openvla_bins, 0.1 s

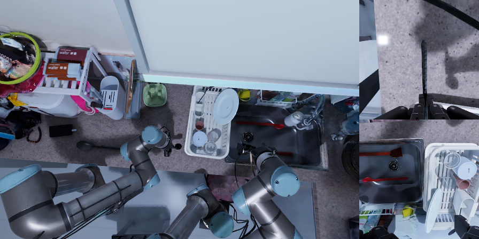R 308 104 857, 4 -24 97, -99 -13 1, 88. L -45 151 1115, 24 29 93, 4 -96 29, 6. Camera 1472, 0 -24 -97

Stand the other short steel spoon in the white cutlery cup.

128 128 128 128 128 128 255 129 123 121 130 135 126 0
